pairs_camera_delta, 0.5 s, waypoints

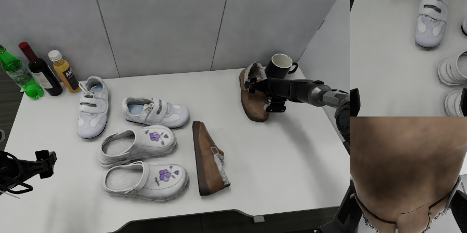R 322 -122 841, -20 -22 95, -98 2 -21, 87. L -329 101 482, -12 -8 99, 98 -18 10, 101. Camera 712, 0 -54 -84

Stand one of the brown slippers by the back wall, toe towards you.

R: position x=+2 y=+6 z=+10 rotation rx=-0.8 ry=+0.4 rz=+0.2 grip=-38 | L: position x=+0 y=+0 z=+0
